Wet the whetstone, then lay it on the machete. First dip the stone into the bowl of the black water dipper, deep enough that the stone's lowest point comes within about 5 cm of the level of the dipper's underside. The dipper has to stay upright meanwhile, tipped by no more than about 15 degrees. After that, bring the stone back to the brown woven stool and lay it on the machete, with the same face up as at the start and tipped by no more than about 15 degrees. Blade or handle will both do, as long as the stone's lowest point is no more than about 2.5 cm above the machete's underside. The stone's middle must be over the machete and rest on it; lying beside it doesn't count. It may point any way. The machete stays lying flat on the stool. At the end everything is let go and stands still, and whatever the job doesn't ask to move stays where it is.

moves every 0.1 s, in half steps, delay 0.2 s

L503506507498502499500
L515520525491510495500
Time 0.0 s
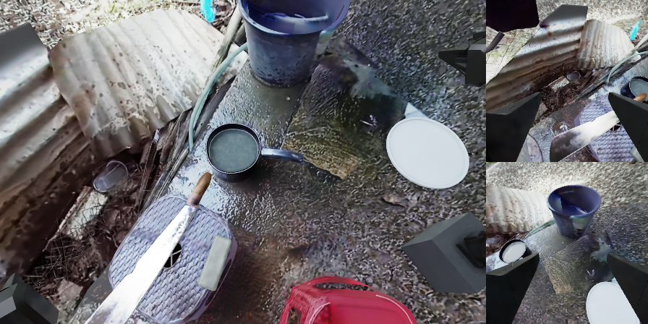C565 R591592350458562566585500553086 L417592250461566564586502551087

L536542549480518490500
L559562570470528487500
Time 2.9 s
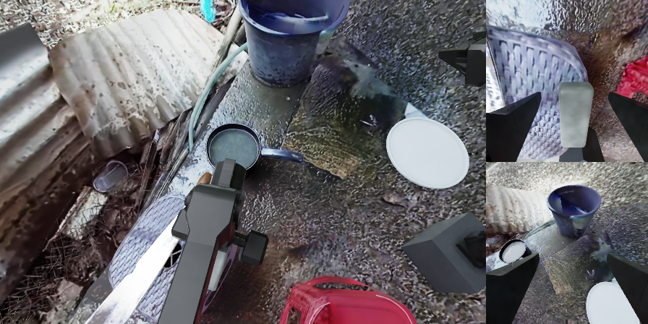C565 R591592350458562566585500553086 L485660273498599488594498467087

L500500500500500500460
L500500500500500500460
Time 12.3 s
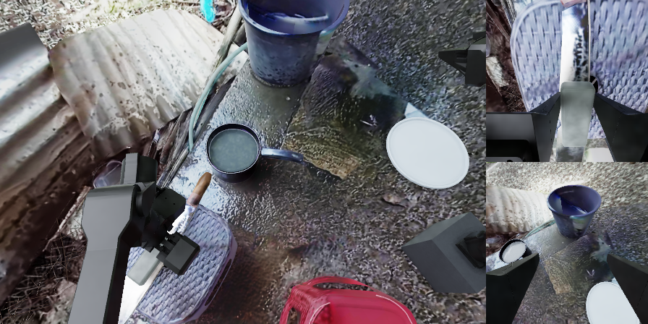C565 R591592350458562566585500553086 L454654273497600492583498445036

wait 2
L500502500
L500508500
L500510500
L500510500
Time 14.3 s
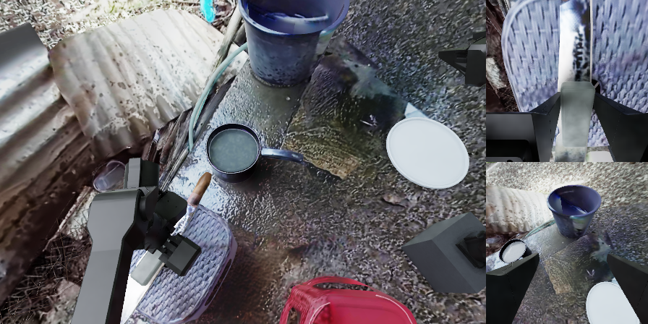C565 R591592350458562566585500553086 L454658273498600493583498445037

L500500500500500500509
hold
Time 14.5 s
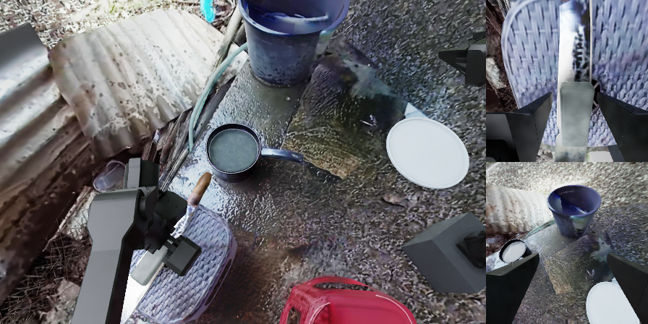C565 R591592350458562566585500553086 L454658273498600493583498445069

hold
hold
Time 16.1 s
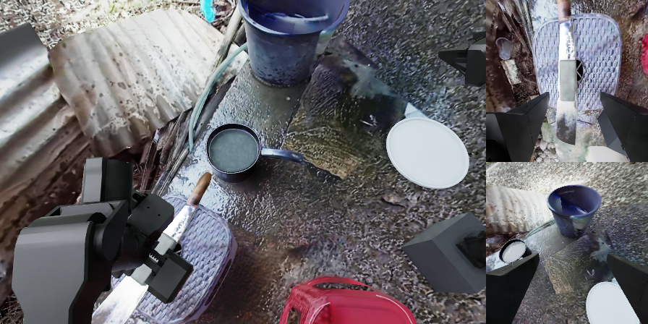C565 R591592350458562566585500553086 L455630266496600506583506445066

hold
hold
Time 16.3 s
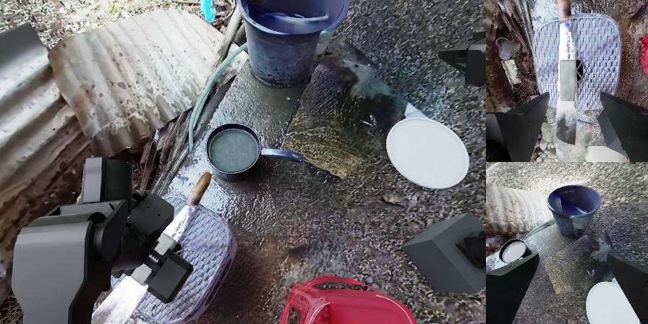C565 R591592350458562566585500553086 L455630266496600506583506445066

hold
hold
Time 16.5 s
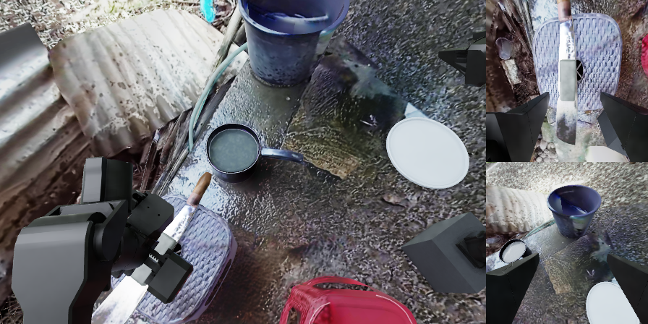C565 R591592350458562566585500553086 L455630266496600506583506445066

hold
hold
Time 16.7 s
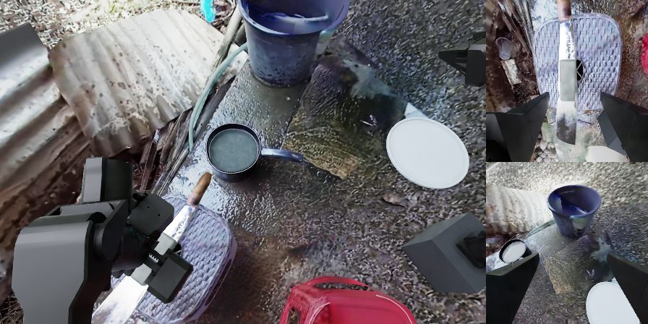C565 R591592350458562566585500553086 L455630266496600506583506445066

hold
hold
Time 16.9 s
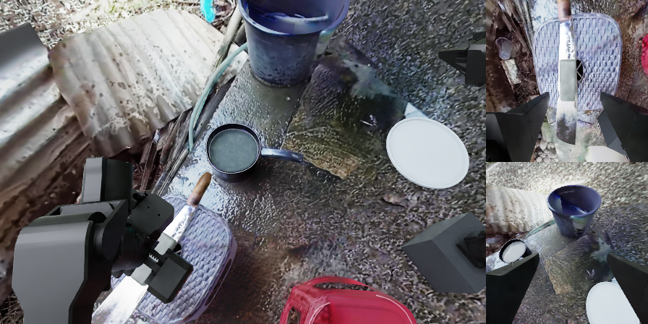C565 R591592350458562566585500553086 L455630266496600506583506445066

hold
hold
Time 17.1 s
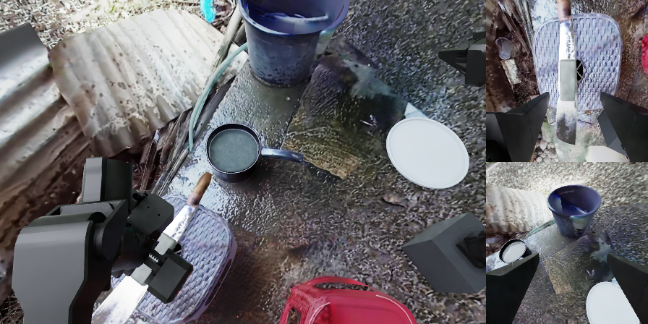C565 R591592350458562566585500553086 L455630266496600506583506445066

done
